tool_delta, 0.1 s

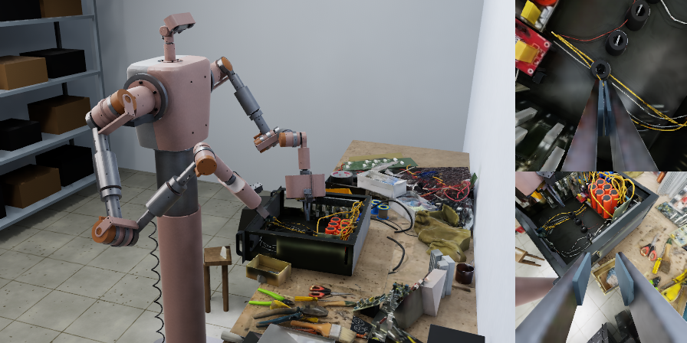R 13 668 1468, 57 77 29, 46 0 -89, 27. L 182 819 1749, 5 94 -34, -99 -1 -16, 1. Camera 879, 0 34 94, 100 0 0

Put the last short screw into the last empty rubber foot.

R500500500500500500499 L510500510501500500499
